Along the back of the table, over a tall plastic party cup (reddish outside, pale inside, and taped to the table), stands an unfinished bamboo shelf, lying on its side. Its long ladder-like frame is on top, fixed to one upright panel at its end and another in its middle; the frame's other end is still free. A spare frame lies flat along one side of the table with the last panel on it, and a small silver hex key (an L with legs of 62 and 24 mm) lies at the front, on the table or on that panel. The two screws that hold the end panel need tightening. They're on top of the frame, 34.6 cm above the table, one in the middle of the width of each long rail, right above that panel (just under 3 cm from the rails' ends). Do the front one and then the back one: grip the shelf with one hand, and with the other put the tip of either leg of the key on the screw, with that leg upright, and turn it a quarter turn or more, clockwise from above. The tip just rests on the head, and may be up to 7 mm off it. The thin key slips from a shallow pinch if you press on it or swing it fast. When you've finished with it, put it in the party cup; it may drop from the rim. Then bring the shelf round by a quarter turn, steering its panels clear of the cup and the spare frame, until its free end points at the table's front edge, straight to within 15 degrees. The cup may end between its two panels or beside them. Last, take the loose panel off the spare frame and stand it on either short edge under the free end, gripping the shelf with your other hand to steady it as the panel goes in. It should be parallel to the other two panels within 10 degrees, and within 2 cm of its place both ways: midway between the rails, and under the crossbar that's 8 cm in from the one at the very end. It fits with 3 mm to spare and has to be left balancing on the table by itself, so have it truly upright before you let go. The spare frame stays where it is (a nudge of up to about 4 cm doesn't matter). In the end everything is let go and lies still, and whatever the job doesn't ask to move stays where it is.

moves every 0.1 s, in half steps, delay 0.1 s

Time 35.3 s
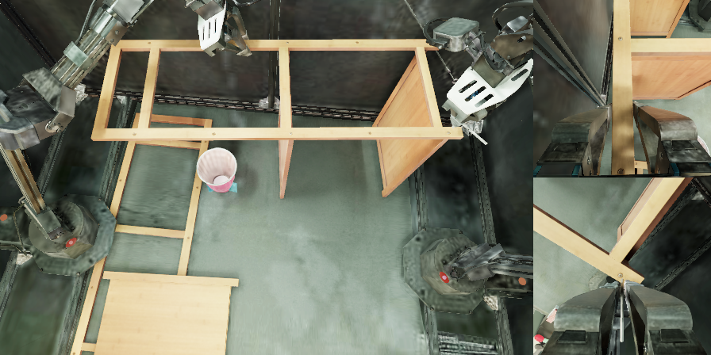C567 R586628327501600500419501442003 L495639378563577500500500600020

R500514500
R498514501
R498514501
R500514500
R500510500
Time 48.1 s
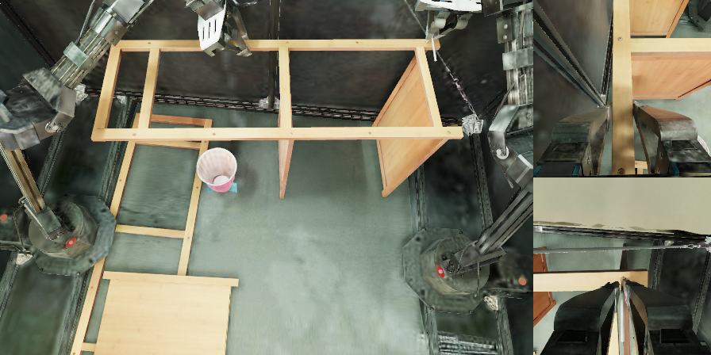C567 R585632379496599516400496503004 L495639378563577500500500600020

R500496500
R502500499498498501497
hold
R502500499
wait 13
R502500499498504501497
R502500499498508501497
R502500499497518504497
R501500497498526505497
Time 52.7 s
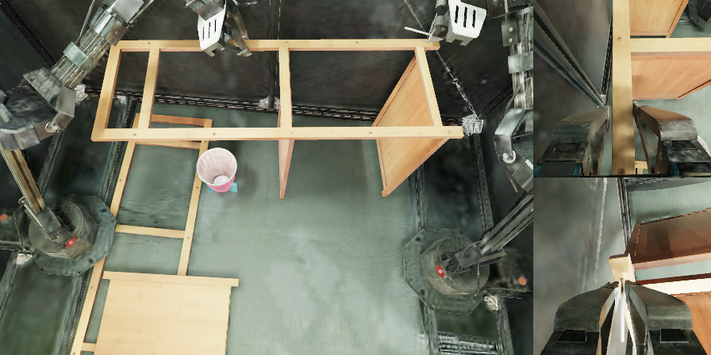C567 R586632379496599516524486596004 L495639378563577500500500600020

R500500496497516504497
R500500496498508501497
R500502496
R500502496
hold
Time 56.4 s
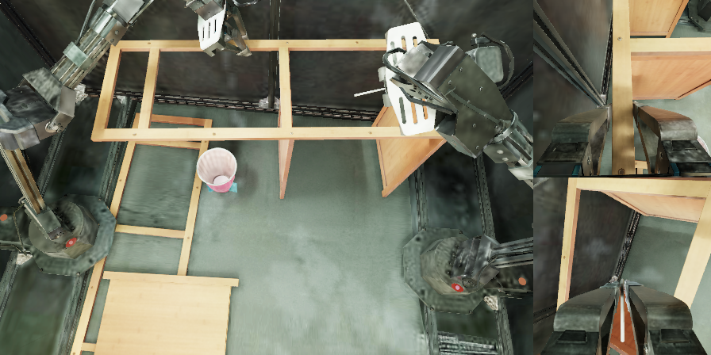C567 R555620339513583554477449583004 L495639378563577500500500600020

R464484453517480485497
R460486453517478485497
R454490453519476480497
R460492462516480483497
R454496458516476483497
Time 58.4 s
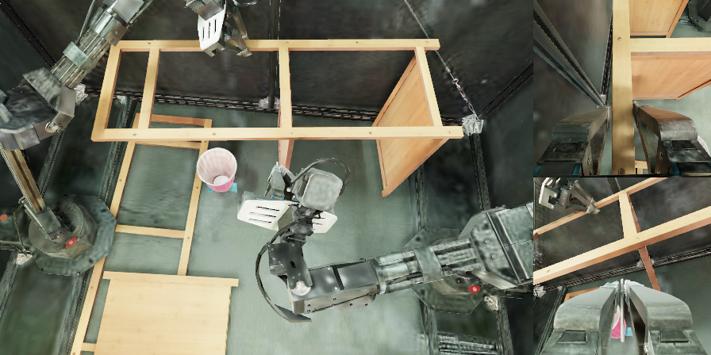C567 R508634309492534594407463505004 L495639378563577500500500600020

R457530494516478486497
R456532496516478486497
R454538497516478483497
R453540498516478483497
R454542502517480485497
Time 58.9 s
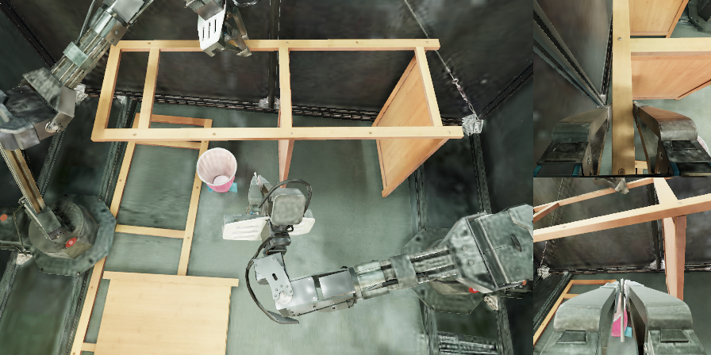C567 R497646309479525595404478485004 L495639378563577500500500600020

R454544506516480488497
R454548511516480486497
R453546522515484489497
R453544531515488489497
R462532531512492492497
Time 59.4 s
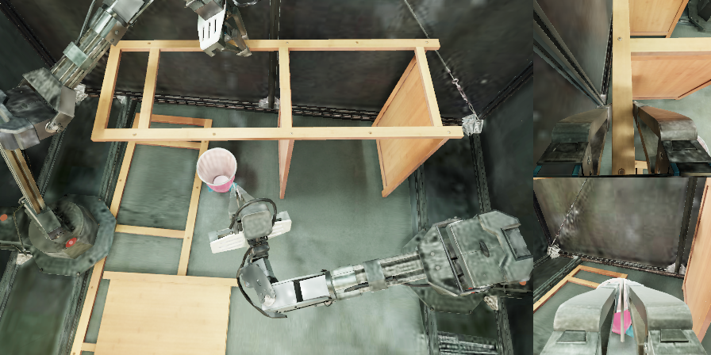C567 R486661310468518593405494469004 L495639378563577500500500600020

R467518547507502497497
R464506559506508499497
R472492553504510505497
R476480562503516507497
R473472570502520508497
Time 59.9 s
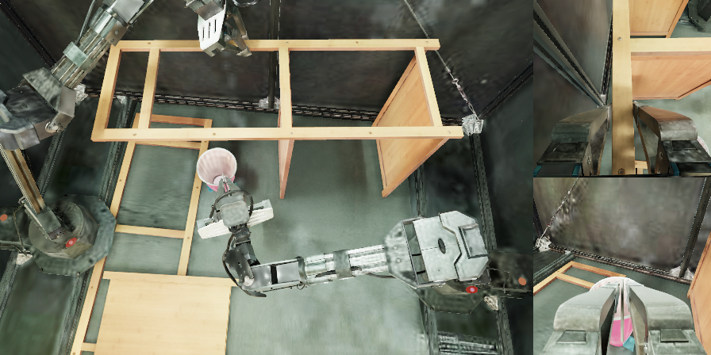C567 R480671319471516594405502470004 L495639378563577500500500600020

R478470561502518508497
R481476568501522506497
R477478573502524508497
R483474552502518508497
R490482545502514508497
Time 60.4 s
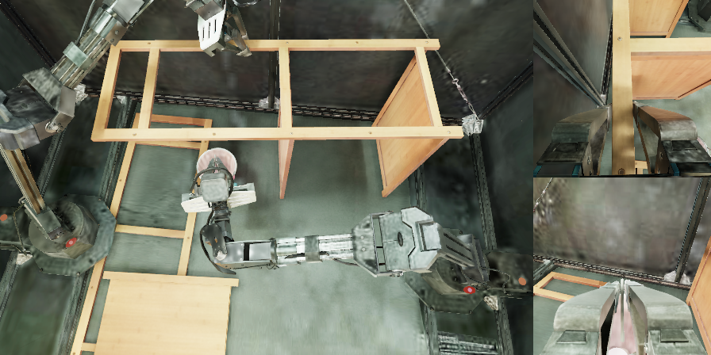C567 R474673333486515598401503485004 L495639378563577500500500600020

R490488536500512509497
R491500524502508508497
R496500515502504508497
R498496510502502508497
R498480505502502510497
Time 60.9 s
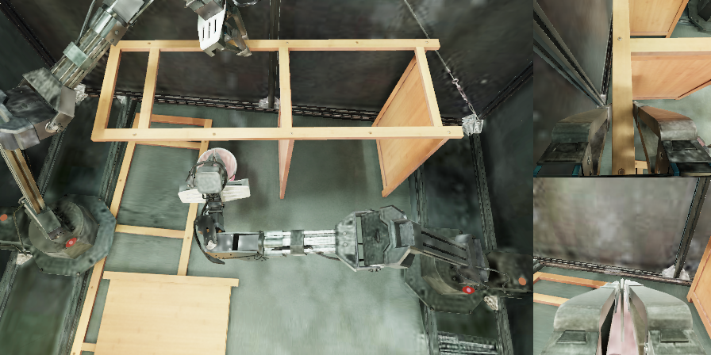C567 R473680338491515598400503491004 L495639378563577500500500600020

R500480504502502510497
R500478504502502510497
R500480504502500508497
R500482504502500508497
R500480504503500505497
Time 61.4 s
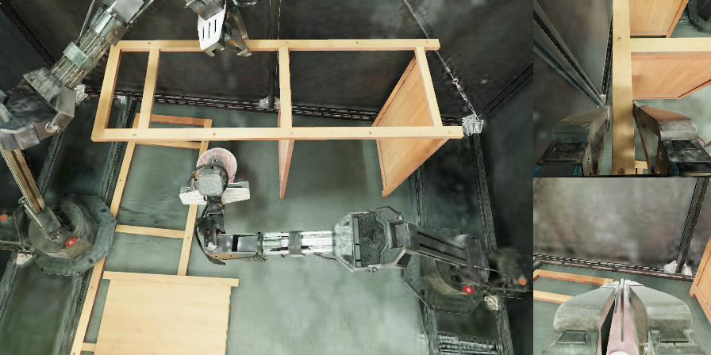C567 R473683338492515598400502491004 L495639378563577500500500600020

R500482504503500505497
R500484504503502505497
R500478504502502508497
R500472504502502508497
R500464504502500508497
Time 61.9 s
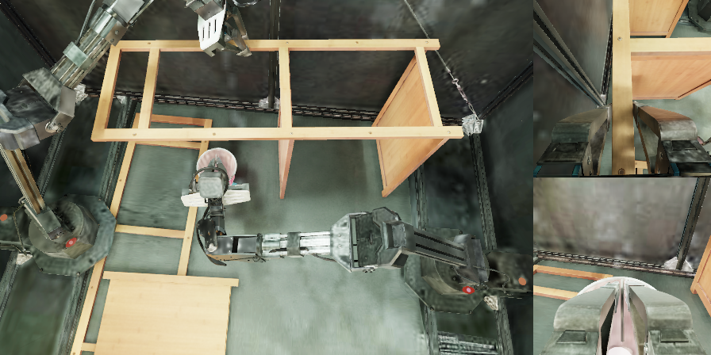C567 R473686338492515599400503491004 L495639378563577500500500600020

R498466505502500508497
R498464505502500508497
R500462504502502508497
R500462504502502508497
R500462504502502508497
R498462505502502508497
R498462505502502508497
R498466505502500508497
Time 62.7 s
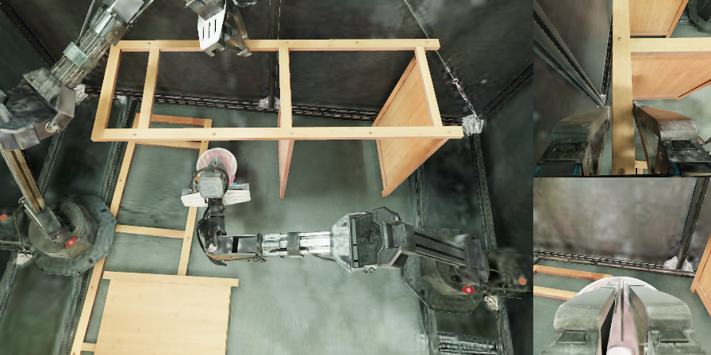C567 R473686338492515599400502491004 L495639378563577500500500600020

R498466505502500508497
R498468505501500506497
R500468504501500506497
R500466504502500508497
R499468503501500506497
R500468504501502506497
R499468503501500506497
R499466503502500508497
R500468504501500506497
R500468504503502505497
R499468503501500506497
R499466503501500506517
R499468503501500506517
R499468503501500506512
R500468504501500506500
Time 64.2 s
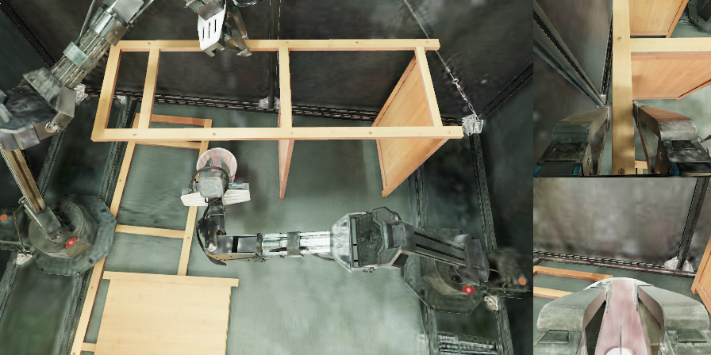C567 R473686338492515599400502491018 L495639378563577500500500600020

R500468504501502506500
R499468503501500506500
R499460498502500508500
R501458493501498506500
R509446472501492506500
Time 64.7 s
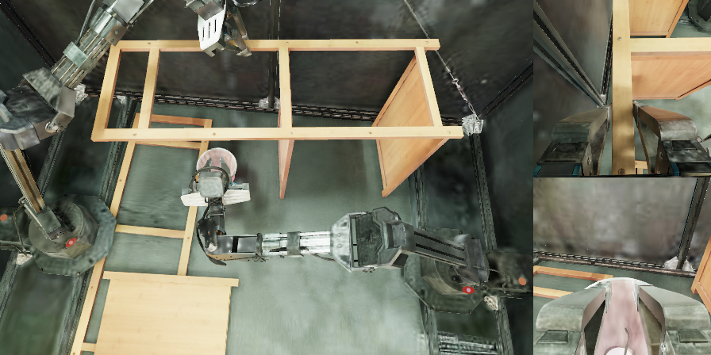C567 R473686338492515599400502491019 L495639378563577500500500600020

R515432451502486508500
R517420428502478510500
R517424415502474508500
R522430415502472508500
R526432419499472507500
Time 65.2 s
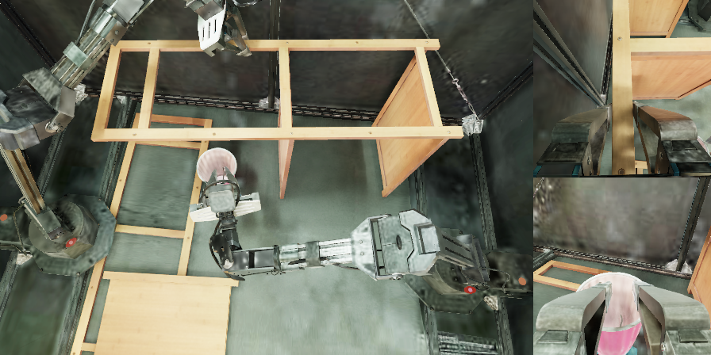C567 R477681327480515597402503479019 L495639378563577500500500600020

R529432425495472504500
R527434432495474503500
R534430440491474495532
R542424445488470488532
R548414457483470482519
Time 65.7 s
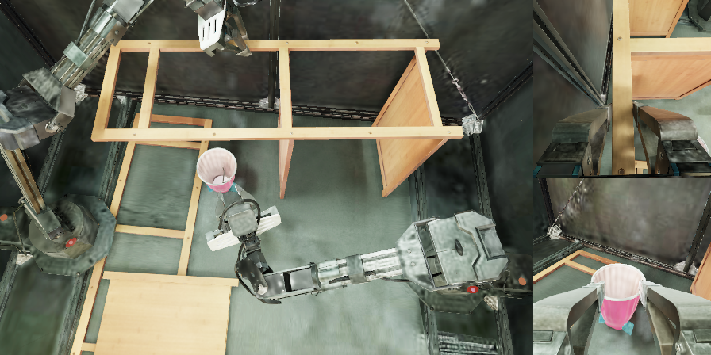C567 R483672312462521590409506460039 L495639378563577500500500600020

R552412469479472479500
R554412479478474477500
R556416482475474476500
R557416491475474476500
R558418497475476474500
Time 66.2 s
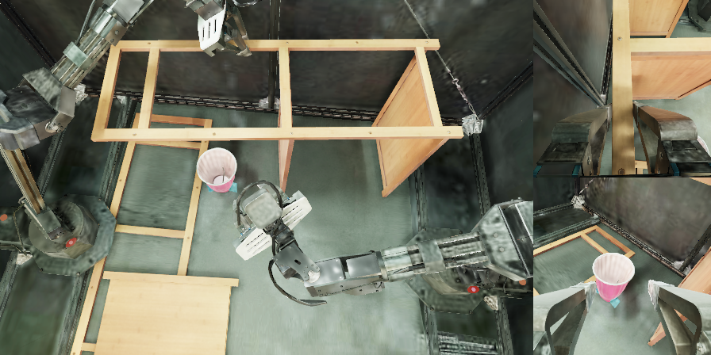C567 R494657306451543576423518439050 L495639378563577500500500600020

R558418501474476477500
R555414500475476479500
R555414505475476479500
R556416507475478479500
R558420510475478479500
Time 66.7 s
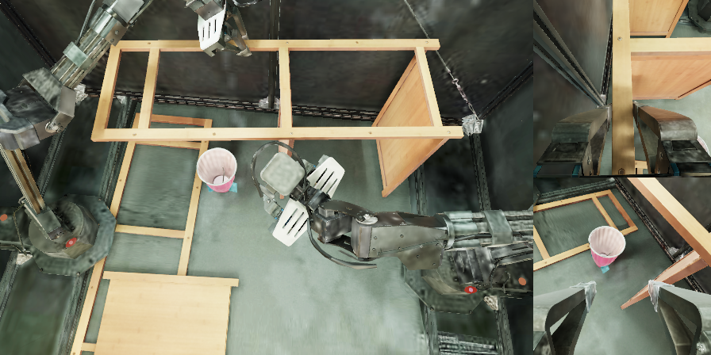C567 R508643306452567557442525422050 L495639378563577500500500600020

R561424511474476477500
R562430515474476477500
R562434519475476479500
R564442523476476478500
R564448527477476475500
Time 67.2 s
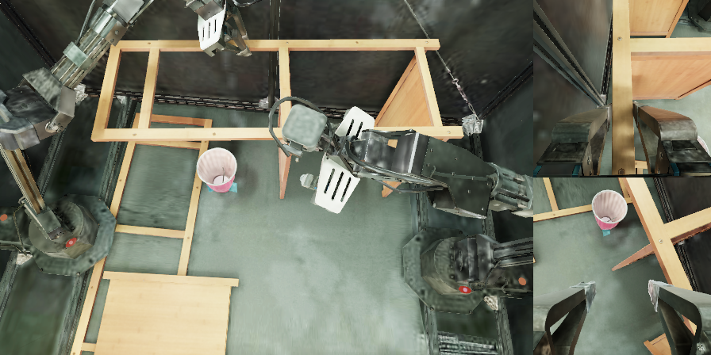C567 R522631311462586535464521409050 L495639378563577500500500600020

R564464532476474474500
R564472536476474474500
R561482540477476475500
R552488535481480478500
R540492530483482484500
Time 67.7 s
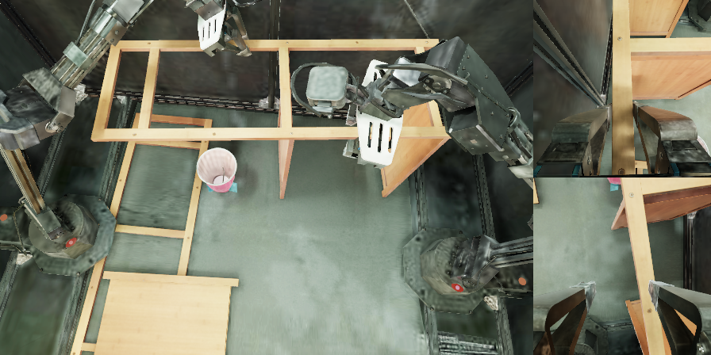C567 R538626319479597514485511402050 L495639378563577500500500600020

R532494525488486488500
R525496519489488492500
R518498516493490494500
R513496514494492496500
R510496511495492498500
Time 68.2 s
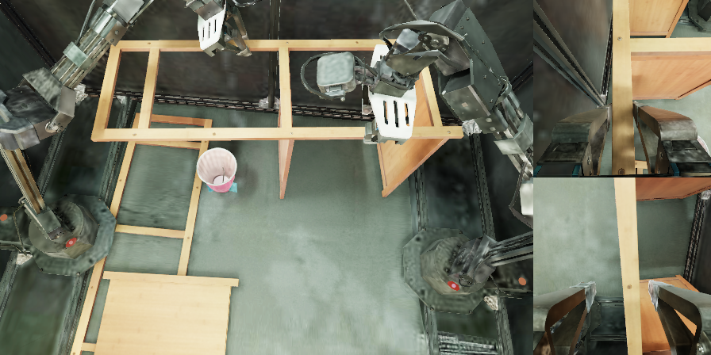C567 R546627324490599504495504400050 L495639378563577500500500600020

R506496508497494499500
R506496508497494499500
R504498509497494499500
R507498510497494499500
R504498509
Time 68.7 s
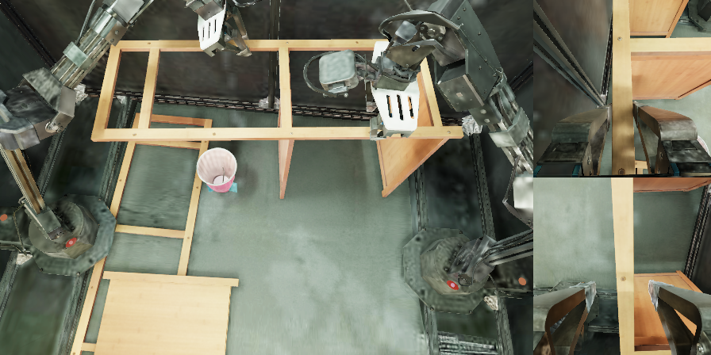C567 R548627326494600501498501400050 L495639378563577500500500600020

R500496504
R496494502
R494494501
R494494501
R496494500
R496494500
R496494500
R496494500
R496494500
R496494500
R496496502
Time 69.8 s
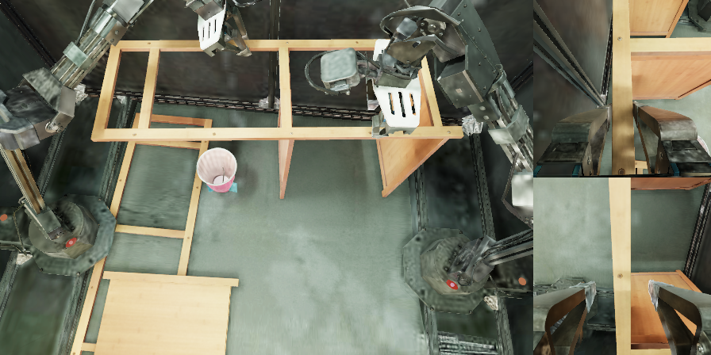C567 R549627327494600500500500400050 L495639378563577500500500600020

hold
hold
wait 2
R500506500
R499512498
R501528497
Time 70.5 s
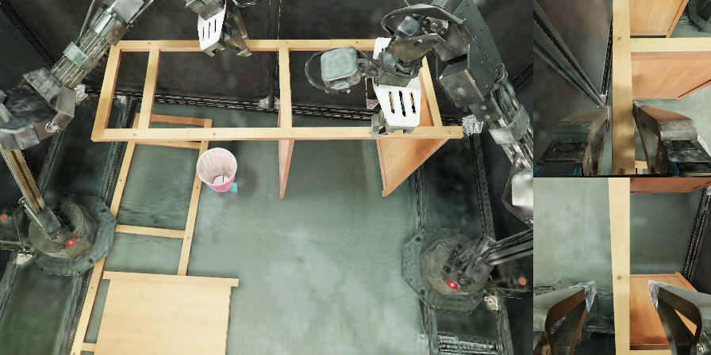C567 R548627327493600501500501400050 L495639378563577500500500600020

R502536495499498498500
R504524494
R506522493
R506522493
R506524493
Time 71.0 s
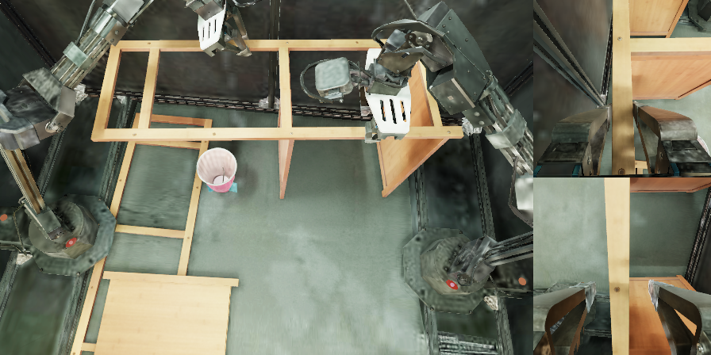C567 R547633327493600500500500400050 L495639378563577500500500600020

R506514493
R506512493
R506512493
R506514493
R504512494
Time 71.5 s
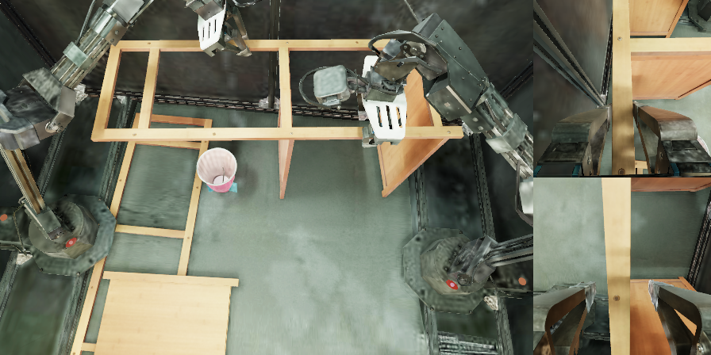C567 R547637327493600500500500400050 L495639378563577500500500600020

R504512494
R506510493
R506506493
R506502493
R506500493500498500460
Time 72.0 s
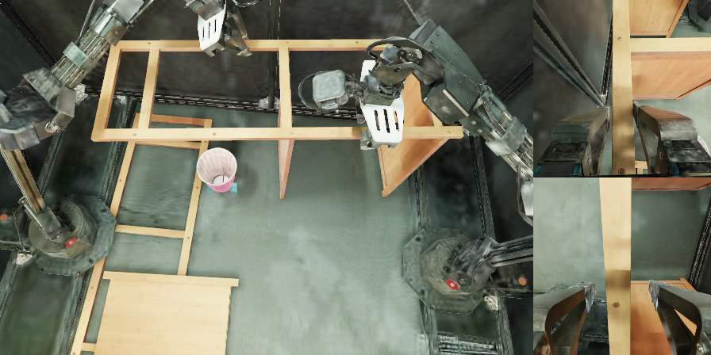C567 R547640327493600500500500400050 L495639378563577500500500600020

R506498493500498500460
R506498493500500500463
R504500494502500499480
R506500495502500499480
R506500495500500500480
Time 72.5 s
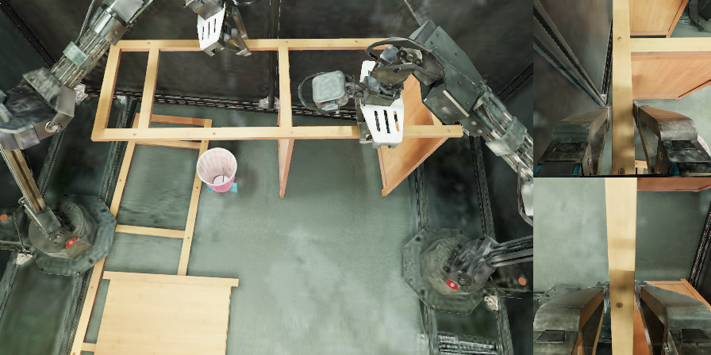C567 R547640327493600500501500400021 L494639378563577500500500600020

R506498495
R505500496
R505500496
R504500494
R506498495
R504500494
R505500496
R505500496
R505500496
R505500496
R505500496
R505500496
R505498496
R503498496
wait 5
R503498496 L499498498
R504498498 L500500496500498500490
R505496496502498499490 L498496490
R504494494500496500490 L495494485502494499490
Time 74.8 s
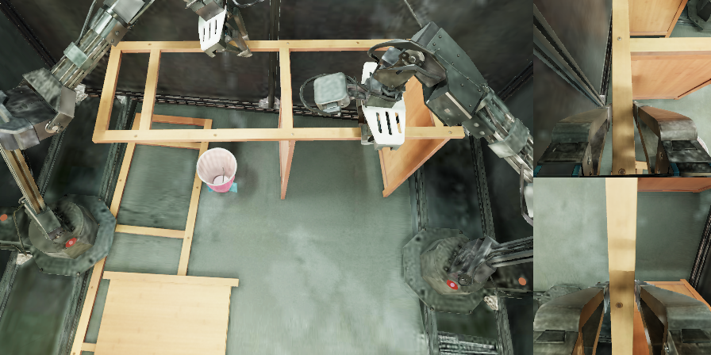C567 R548640326493600500502500400021 L495639377564577500500500600020

R507492492500492500490 L492492477500492500490
R508488489501490502490 L491490471501490502490
R511488486501488502490 L489484463503488501490
R513486485501486502490 L489482459502486499490
R513488485503484501490 L489484452502484499490
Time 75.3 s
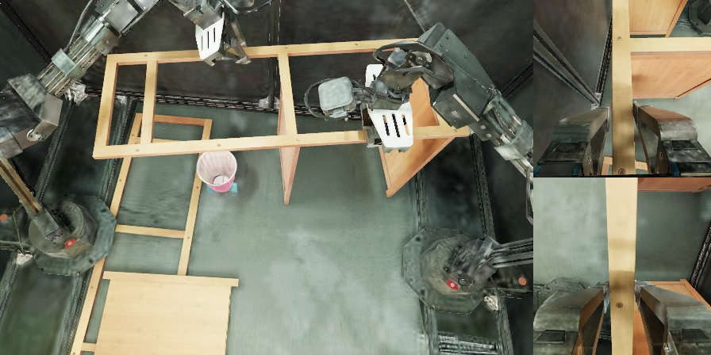C567 R549639324494600499507499400021 L494639373563577503495501600020

R516490486503484501490 L490484450502482499490
R515492484501482502490 L489486448502480499490
R516492486501482502490 L490488445504480498490
R516496486501480502490 L489492443502480499490
R515498489501480502490 L491494443502478499490
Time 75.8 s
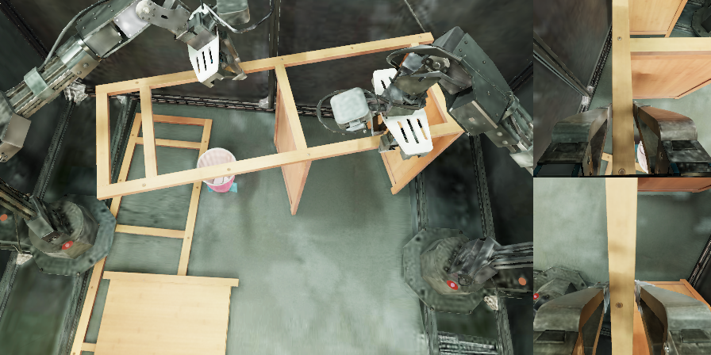C567 R554637320494600498521499402021 L492637360562578512480501598020

R515498491501478502490 L491494438504478498490
R515500491500478500490 L491494438504478498490
R514500493500478500490 L492496437504478498490
R514500496501476502490 L492494437504476498490
R513500498501476502490 L492494437504476498490
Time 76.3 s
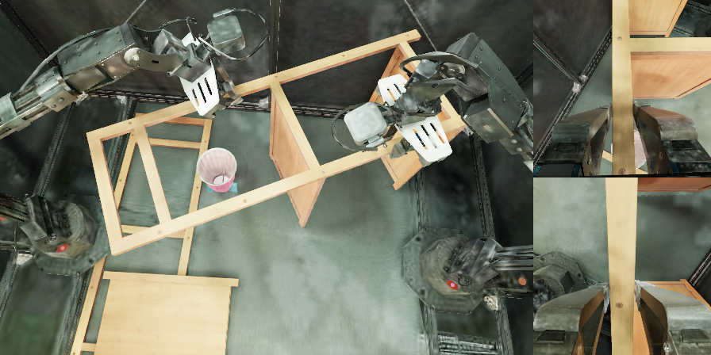C567 R557636317494600497538499408021 L489636346559577522464501593020

R510500502501476502490 L493494439504476500490
R508500503500476500490 L493496439504476500490
R506502504500474500490 L494496436504474500490
R503502507500474500490 L495498438504474500490
R502502508500474500490 L495498438504474500490
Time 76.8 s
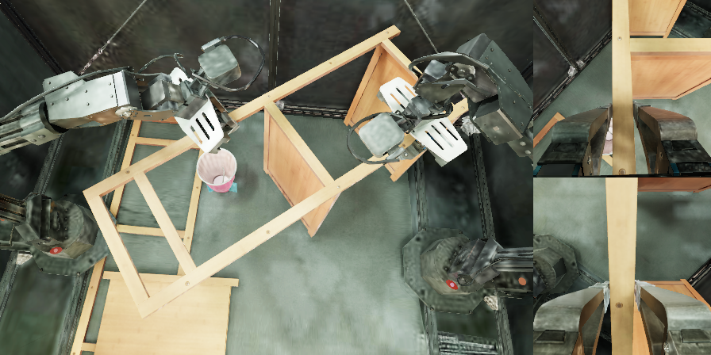C567 R560636317495600496556500417021 L488636331554577533446502584020

R498502510500476500490 L496498440507476501490
R497502512500474500490 L495498443507476501490
R494502516500476500490 L497496446507474501490
R492502521500476500490 L499498452508472503490
R490502527500476500490 L501496455508472503490
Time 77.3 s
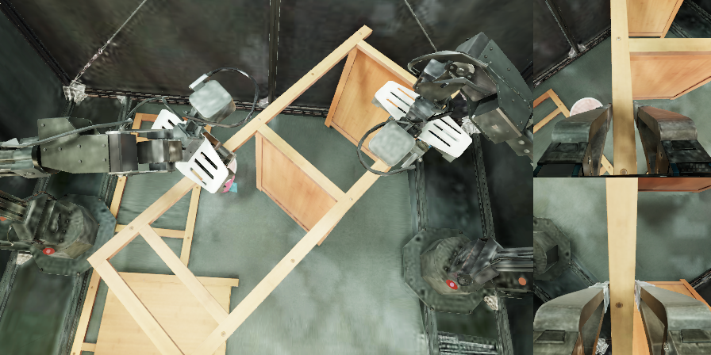C567 R560636317495600495572500431021 L486636315548577542430504572019

R490500527499476498490 L501498455506472504490
R486500527499476498490 L502500457508474503490
R483500526499476498490 L502500457507474501490
R482500528502476499490 L503500459508474503490
R481500529502476499490 L501498460508474503490
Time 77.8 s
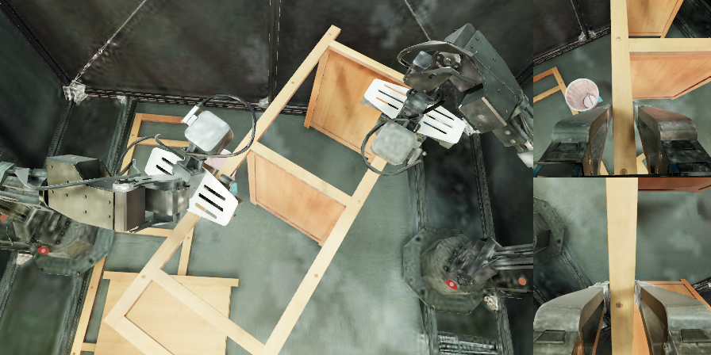C567 R557636320496600494585500447021 L486635304538578550417504556019

R476500529502478499490 L502500462506474504490
R475500527500478500490 L502500462505474502490
R474500525500478500490 L501500464505476502490
R473500526502480499490 L502500466507476501490
R470502525502480499490 L500500467507476501490
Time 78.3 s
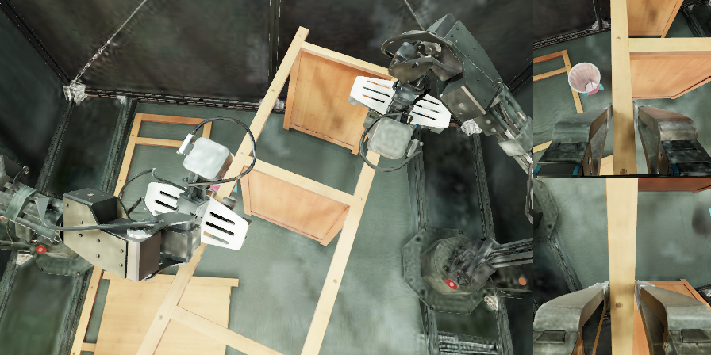C567 R553636324497600493593500463021 L485635295527578556408503540019

R469502523502480499490 L500502467505476502490
R470506525500482500490 L500504471505478502490
R469506523500482500490 L499506474505480502490
R470508521502484499490 L500508476507482501490
R471508518502486499490 L499508478507482501490
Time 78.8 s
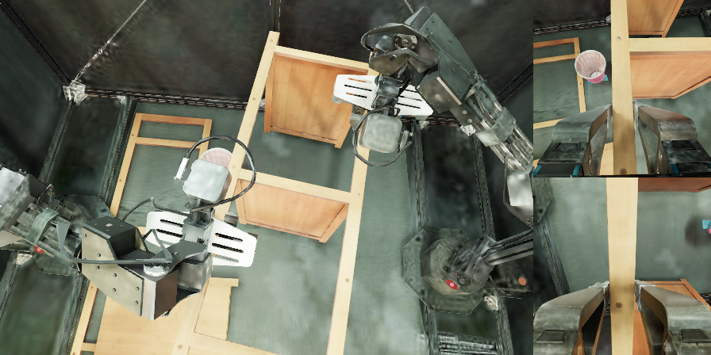C567 R547637328498600493598500478021 L485636288518578560403503525019

R478506515502490499490 L501508484507488501490
R483506515500492500490 L501506488507490501490
R483506515500494500490 L499506489504490500490
R483508515500494500490 L499506489504492500490
R484508514502494499490 L501508488504492500490
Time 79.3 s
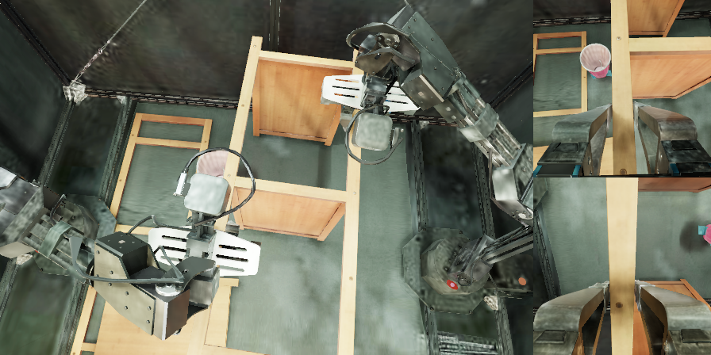C567 R543639329499600493599500486021 L484638285512578561401502517019

R484508514502494499490 L501508488506492499490
R484508512 L499506489507492501490
R485508511500496500490 L498504492507494501490
R489508510 L499504494504496500490
R492508511 L500504496
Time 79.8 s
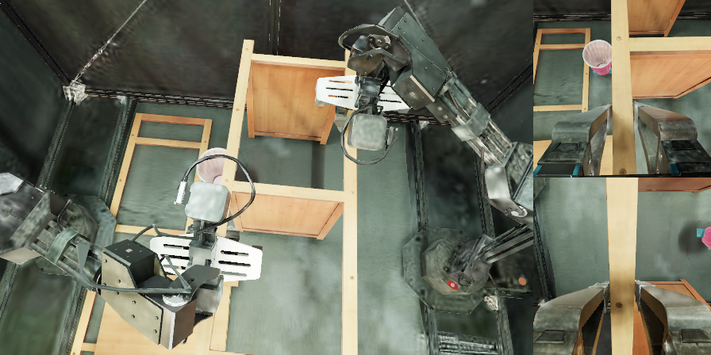C567 R541639330500600493600499490021 L484639283509578562401502513019

R493510512 L500504496
R494508510 L501504497
R494508510 L501504497
R494508510 L501504497
R494508510 L501504497
R494508510 L501504497
R494508510 L501502497504498500490
R495508509
R497508508
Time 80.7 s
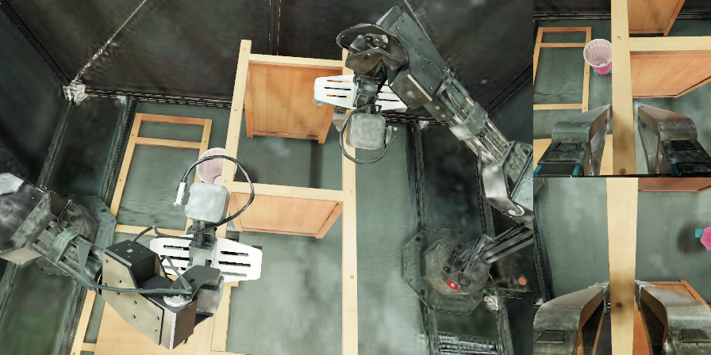C567 R541640330500600493600500491021 L484639283509578562401502512019

R499508507
R499508507
R499508507
R500508504
R500506504
R500506504
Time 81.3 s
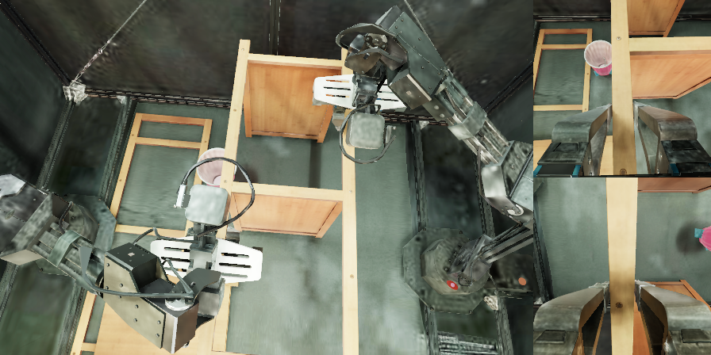C567 R540640331499600493600500492021 L484640283508577563401501511019

R500506504
R500506504
R500506504
R500506504
R500506504
R500506504
R500506504
R500506504 L500502500500500500516
R500506504 L500500500502500499516
R500506504 L499500498500500500513
R500506504 L500502504
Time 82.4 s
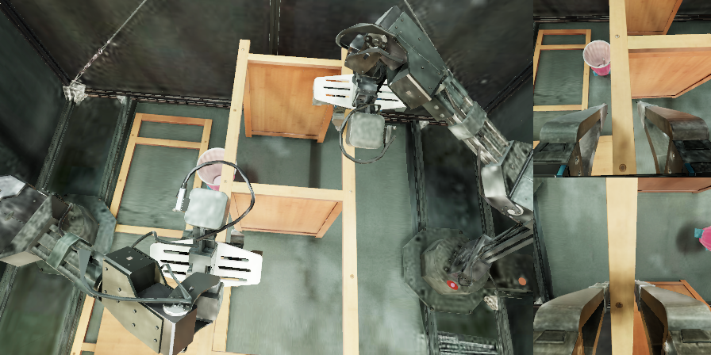C567 R540640331499600493600500492021 L484639282509577563401502512032

R500506504 L501502511
R500506504 L499500512
R500506504 L499500512
R500506504 L499496507
R500506504 L498488501
R500506504 L490476489501500497518
R500506504 L483466479500506496518
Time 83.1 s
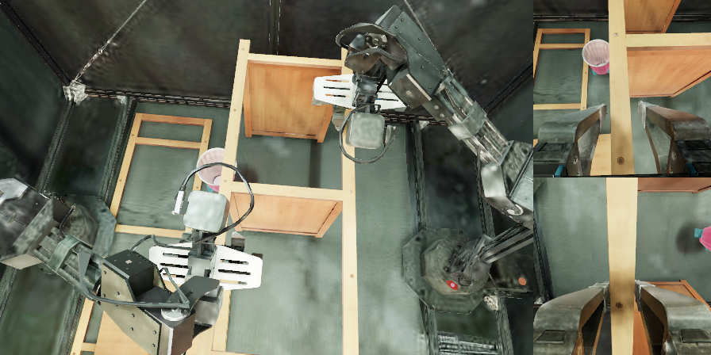C567 R540640331499600493600500492021 L484638281510577563401503512038

R500506504 L467462472499514489510
R500506504 L452458469497520484500
R500506504 L435468480493526477500
R500506504 L426484488493530475500
R500506504 L429510500492532473500
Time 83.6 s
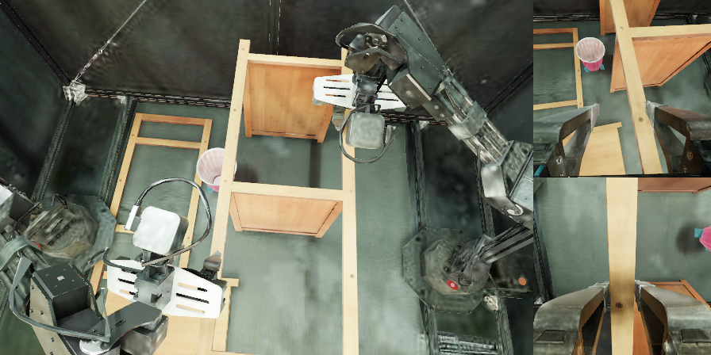C567 R540640331499600493600500492021 L476631272529575559405515527051

R500506504 L437532508490532474500
R500506504 L452556516488532475500
R500506504 L463570520487534473500
R500506504 L478584519488532475500
R500506504 L486590518487530477500
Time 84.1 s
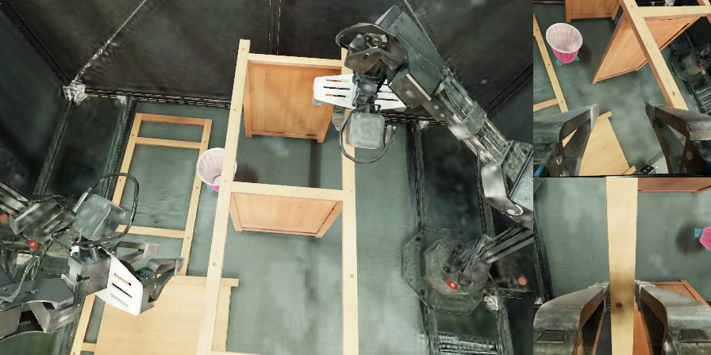C567 R540640331499600493600500492021 L465637272556571542419537546051

R500506504 L493572512493522486500
R500506504 L497572512494520487500
R500506504 L503582512493524486500
R500506504 L504574514493520490500
R500506504 L506576513493522490500
